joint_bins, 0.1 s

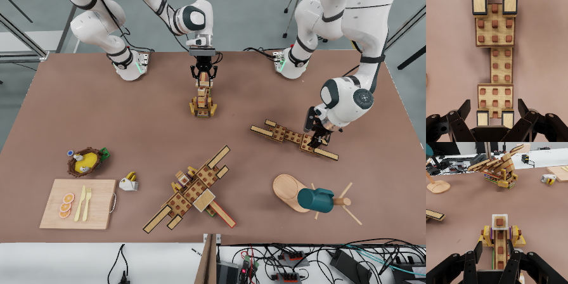R joints 42 13 41 -131 -69 119 134, 224 -31 174, 72 -2 -69, -4 -100 -1, 54. L joints -45 14 42 -138 -16 148 121, 501 521 92, 1 1 -100, -93 37 -1, 89. Camera 827 28 939, -34 -2 -94, 0 100 -2

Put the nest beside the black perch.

128 128 128 128 128 128 128 153 128 128 128 128 128 128 128 255
